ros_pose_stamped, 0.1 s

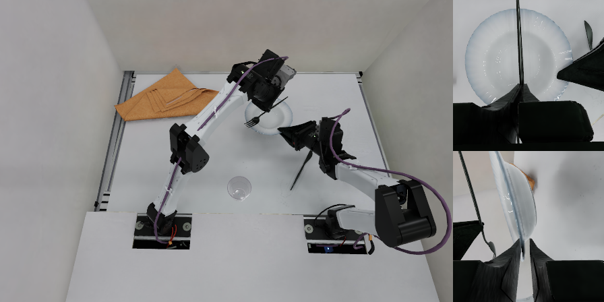R 326 -127 142, 77 52 -36, -30 -18 -93, 10. L 379 -71 206, 37 -46 -81, -73 -68 5, 5. Camera -173 49 929, 46 3 -89, 2 -100 -2
right_pose: {position: {x: 0.3263, y: -0.1274, z: 0.1419}, orientation: {x: -0.724, y: 0.393, z: -0.262, w: 0.503}}
right_gripper: {position: 0.0104}
left_pose: {position: {x: 0.3790, y: -0.0707, z: 0.2058}, orientation: {x: 0.874, y: -0.373, z: 0.276, w: 0.145}}
left_gripper: {position: 0.0053}

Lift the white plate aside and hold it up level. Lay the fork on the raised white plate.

right_pose: {position: {x: 0.3255, y: -0.1257, z: 0.1553}, orientation: {x: -0.714, y: 0.380, z: -0.272, w: 0.522}}
right_gripper: {position: 0.0000}
left_pose: {position: {x: 0.3910, y: -0.0763, z: 0.2166}, orientation: {x: 0.874, y: -0.354, z: 0.308, w: 0.125}}
left_gripper: {position: 0.0000}
